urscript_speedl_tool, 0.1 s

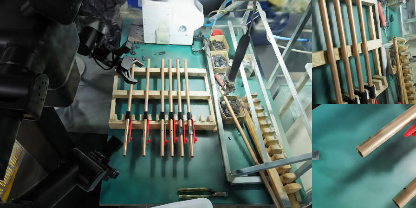R -182 997 396, 21 94 27, 78 0 -63, 29. L -71 893 838, 81 56 -17, -22 1 -98, 107. Camera 1039, 0 80 60, 100 0 0

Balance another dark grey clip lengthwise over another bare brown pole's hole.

speedl(in_tool([-0.003, 0.002, 0.037, 0.00, 0.00, 0.00]), a=5) # right
rq_move(184) # right
speedl(in_tool([0.000, 0.000, 0.000, 0.00, 0.00, 0.00]), a=5) # left
rq_move(0) # left
